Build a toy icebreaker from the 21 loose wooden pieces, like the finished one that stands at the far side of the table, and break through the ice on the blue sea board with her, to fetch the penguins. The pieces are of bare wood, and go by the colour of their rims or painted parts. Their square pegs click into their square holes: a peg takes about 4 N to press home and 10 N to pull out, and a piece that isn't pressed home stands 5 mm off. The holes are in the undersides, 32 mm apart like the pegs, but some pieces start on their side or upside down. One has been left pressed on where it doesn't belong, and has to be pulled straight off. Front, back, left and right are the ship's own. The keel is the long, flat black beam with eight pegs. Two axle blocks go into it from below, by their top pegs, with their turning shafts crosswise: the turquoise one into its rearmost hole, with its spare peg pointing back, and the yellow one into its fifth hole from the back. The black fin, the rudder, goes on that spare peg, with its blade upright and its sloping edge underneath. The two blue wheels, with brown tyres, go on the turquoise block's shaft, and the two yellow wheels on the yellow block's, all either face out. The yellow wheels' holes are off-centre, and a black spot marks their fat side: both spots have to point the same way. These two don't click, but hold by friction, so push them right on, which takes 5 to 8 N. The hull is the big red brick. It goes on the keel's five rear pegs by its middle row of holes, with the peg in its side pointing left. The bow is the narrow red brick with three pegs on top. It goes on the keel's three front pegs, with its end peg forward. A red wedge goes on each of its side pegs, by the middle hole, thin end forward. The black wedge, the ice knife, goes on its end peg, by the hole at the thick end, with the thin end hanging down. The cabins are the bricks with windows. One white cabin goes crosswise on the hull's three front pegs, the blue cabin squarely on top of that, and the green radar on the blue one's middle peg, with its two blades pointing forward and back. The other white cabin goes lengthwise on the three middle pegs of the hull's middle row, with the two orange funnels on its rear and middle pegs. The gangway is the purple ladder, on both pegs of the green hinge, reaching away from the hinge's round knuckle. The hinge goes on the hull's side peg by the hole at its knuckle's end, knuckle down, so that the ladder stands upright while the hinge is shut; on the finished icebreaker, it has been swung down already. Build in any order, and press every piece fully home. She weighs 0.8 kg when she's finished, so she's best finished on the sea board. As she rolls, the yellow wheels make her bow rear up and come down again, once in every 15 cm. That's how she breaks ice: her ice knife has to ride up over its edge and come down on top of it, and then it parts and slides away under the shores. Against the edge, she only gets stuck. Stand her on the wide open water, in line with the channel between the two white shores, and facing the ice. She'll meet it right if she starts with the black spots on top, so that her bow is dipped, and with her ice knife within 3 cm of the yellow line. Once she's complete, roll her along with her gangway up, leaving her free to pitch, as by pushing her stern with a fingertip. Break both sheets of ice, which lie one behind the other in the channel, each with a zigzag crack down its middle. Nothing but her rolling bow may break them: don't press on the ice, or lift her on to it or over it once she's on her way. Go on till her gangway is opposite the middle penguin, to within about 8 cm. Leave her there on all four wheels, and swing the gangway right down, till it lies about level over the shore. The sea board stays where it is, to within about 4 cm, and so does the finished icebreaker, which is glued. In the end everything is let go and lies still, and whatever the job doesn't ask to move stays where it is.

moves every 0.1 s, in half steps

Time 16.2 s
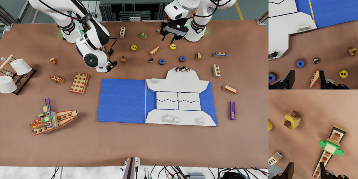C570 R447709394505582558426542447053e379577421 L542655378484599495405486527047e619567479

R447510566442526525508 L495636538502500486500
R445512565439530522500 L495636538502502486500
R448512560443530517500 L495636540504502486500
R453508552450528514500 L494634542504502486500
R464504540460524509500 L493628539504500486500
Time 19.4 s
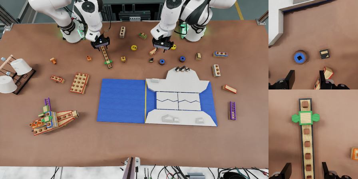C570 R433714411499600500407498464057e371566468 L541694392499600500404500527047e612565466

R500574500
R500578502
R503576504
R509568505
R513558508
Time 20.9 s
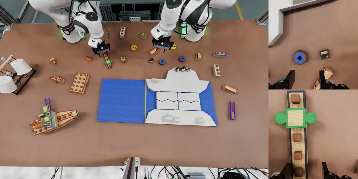C570 R430730409496600496408495462057e378568443 L541693392499600500404499527047e612565466

hold
hold
hold
hold
R503502504
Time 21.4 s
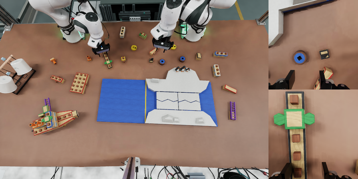C570 R430730408496600496407495463057e378568443 L541693392499600500404499527047e612565466

R503502504
R503502504
hold
hold
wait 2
R504490503
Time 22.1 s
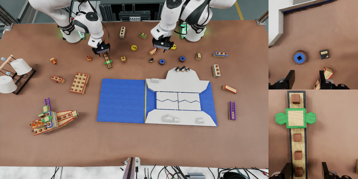C570 R430730409496600496408495462057e378568444 L541693392499600500404499527047e612565466

R505478505502500498500
R509454507503500496500
R507434505501498496500
R507418505499496496500
R509410507497496496500
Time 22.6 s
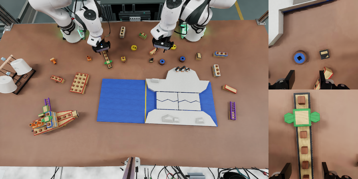C570 R432725410499600500407499464057e377566453 L541693392499600500404499527047e612565466

R507422507499496496500
R503436506
R499460504
R497478506
R497490506
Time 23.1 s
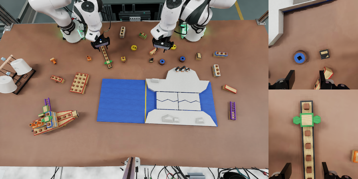C570 R433714410500600498407499463057e371566468 L541693392499600500404499527047e612565466

R497496508
R499496508
R499496508
R499496508
R499496504
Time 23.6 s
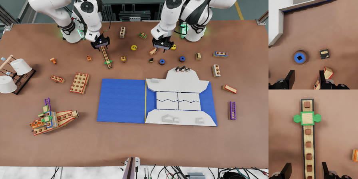C570 R433714411501600500407501463057e371566468 L541693392499600500404499527047e612565466

R500496502
hold
hold
hold
hold
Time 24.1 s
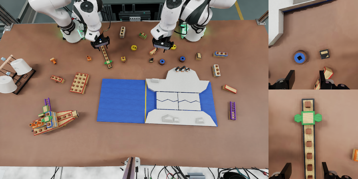C570 R433714411501600500407501462057e370566468 L541693392499600500404499527047e612565466

hold
hold
hold
hold
R500512500500500500514
R500524500500500500514
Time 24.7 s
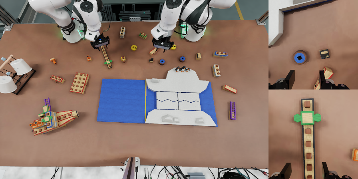C570 R433714411501600500407501463058e370566468 L541693392499600500404499527047e612565466

R500538500500500500513
R504550499
R508560497
R511564495
R513560496
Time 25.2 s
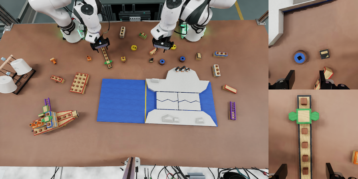C570 R431719411500600499408500461071e373566464 L541693392499600500404499527047e612565466

R516556498
R518548500
R520544503
R522540503
R524538503
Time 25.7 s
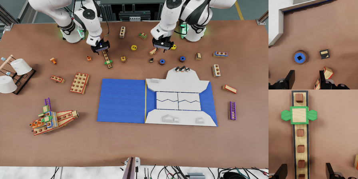C570 R430725411499600499408498461071e377566453 L541693392499600500404499527047e612565466

R524532505
R526530505503502494500
R526530503503502494500
R526528503503502494500
R526530501503504494500
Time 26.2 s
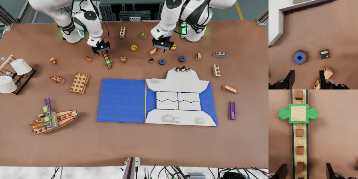C570 R430729411498600497408497460071e378567447 L541693392499600500404499527047e612565466

R526532501505504495500
R528526504505504493500
R529522508505504493500
R531518510505504493500
R529514510503502494500
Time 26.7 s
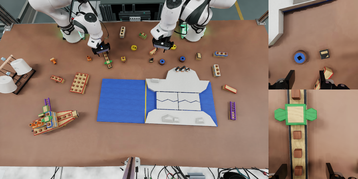C570 R430731410498600498408497461071e379568442 L541693392499600500404499527047e612565466

R527512508503502494500
R527512508503502494500
R523512507505502495500
R515512506504502497500
R508508503
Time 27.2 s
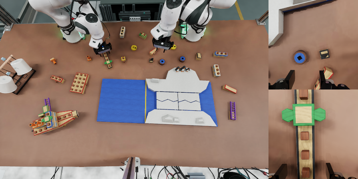C570 R433733411501600499408500462071e380569439 L541693392499600500404499527047e612565466

R502504500
hold
R496496497
R496494497
R496494497
R496494497
R496494497
R496494497
R496494497
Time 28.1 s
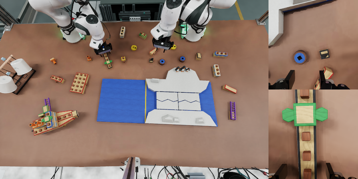C570 R434733411501600500407501462071e380570437 L541693392499600500404499527047e612565466

R496496497
R496496499
R496498501
R494500501
R494500503
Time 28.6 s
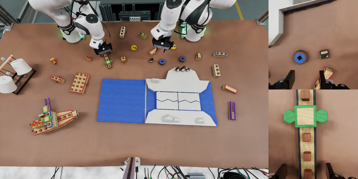C570 R434733411501600499407501462071e380570438 L541693392499600500404499527047e612565466

R494500501
hold
hold
hold
hold
hold
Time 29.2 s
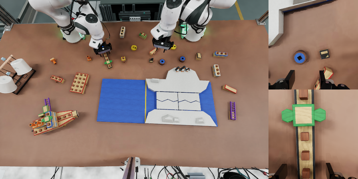C570 R433733411501600499407500462071e380569438 L541693392499600500404499527047e612565466

R500500500500500500460
R500500500500500500460
R500500500500500500460
R500500500500500500460
R500500500500500500460
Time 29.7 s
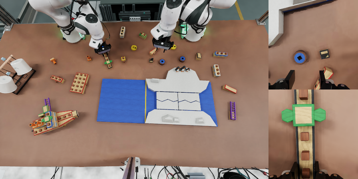C570 R433733411501600499407500462031e380569438 L541693392499600500404499527047e612565466

R500500500500500500468
R500500500500500500468
R500500500500500500468
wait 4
R500500500
hold
hold
hold
R502484500 L487504494502494500532
R502468498 L471508488506488503532
